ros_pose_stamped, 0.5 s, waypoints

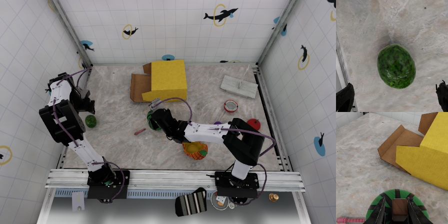R 293 87 158, 76 47 -45, 53 -85 1, 23. L 318 462 106, -1 0 -100, 4 -100 0, 86. Camera -165 -14 946, 50 4 -87, 2 -100 -3
right_pose: {position: {x: 0.2929, y: 0.0871, z: 0.1582}, orientation: {x: -0.817, y: -0.235, z: -0.507, w: 0.141}}
right_gripper: {position: 0.0228}
left_pose: {position: {x: 0.3177, y: 0.4622, z: 0.1058}, orientation: {x: 1.000, y: 0.019, z: -0.003, w: 0.002}}
left_gripper: {position: 0.0857}

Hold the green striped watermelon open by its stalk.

right_pose: {position: {x: 0.2963, y: 0.0887, z: 0.1575}, orientation: {x: -0.816, y: -0.237, z: -0.508, w: 0.142}}
right_gripper: {position: 0.0000}
left_pose: {position: {x: 0.3180, y: 0.4613, z: 0.1056}, orientation: {x: 1.000, y: 0.017, z: -0.002, w: 0.003}}
left_gripper: {position: 0.0862}
